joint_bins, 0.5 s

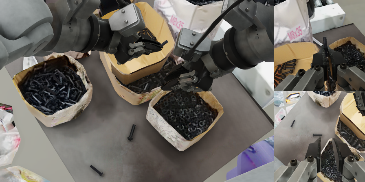R joints -93 -51 55 140 125 -16 9, 313 -46 219, 24 41 -88, 79 -61 -6, 21. L joints 137 47 -85 -106 -75 3 32, 395 -62 212, -6 -80 -60, -100 6 2, 5. Camera 68 187 860, 35 -24 -90, -38 -92 10

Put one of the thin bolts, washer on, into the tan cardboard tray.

94 101 151 130 184 169 178 56 104 183 127 153 107 200 120 0
